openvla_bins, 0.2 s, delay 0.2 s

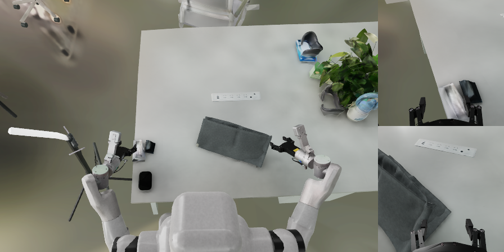R 446 79 1202, -38 -35 86, 90 -36 25, 70. L -304 95 1188, 19 -43 88, 97 22 -10, 70. Camera 1225, 0 -45 -89

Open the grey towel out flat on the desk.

127 114 104 126 126 104 208 128 128 128 128 128 128 255
